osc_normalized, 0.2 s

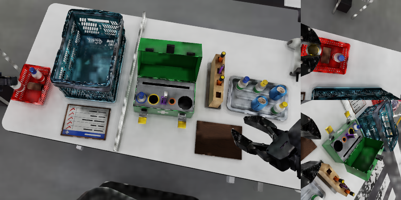R 345 -232 222, 51 60 -62, 76 -65 0, 44. L 407 514 166, 42 9 -90, 17 -99 -2, 20. Camera 149 3 913, 33 5 -94, 15 -99 0

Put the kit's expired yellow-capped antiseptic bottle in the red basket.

[0.000, 0.000, 0.000, 0.000, 0.000, 0.000, 0.10, 0.000, -0.032, -0.239, -0.007, 0.006, 0.001, 0.85]
